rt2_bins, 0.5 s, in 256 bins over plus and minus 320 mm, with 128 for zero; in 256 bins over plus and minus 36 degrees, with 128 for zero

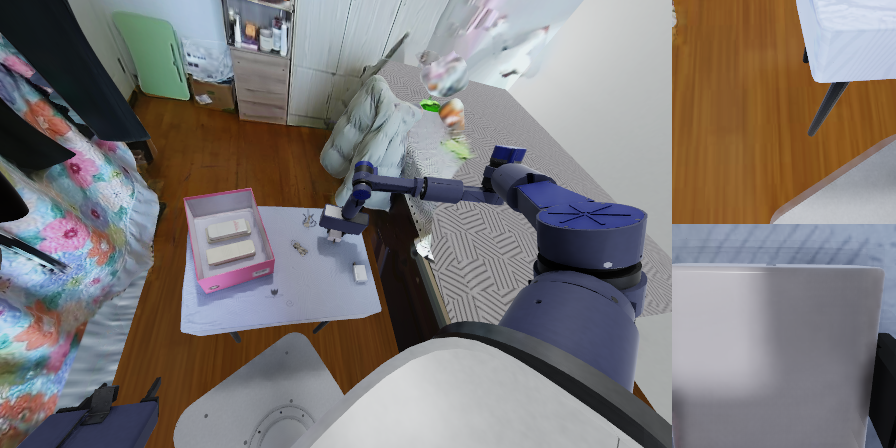R 454 -471 39, 12 -9 -99, -69 -73 -1, 49. L 346 160 117, 54 -34 -77, -53 -85 1, 82. Base. Head -40 62. Camera 205 -47 746, 32 -51 -80, -59 -76 25

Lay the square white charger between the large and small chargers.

0 101 110 132 126 133 176 136 128 128 128 128 128 128 0 128 128 127 128 128
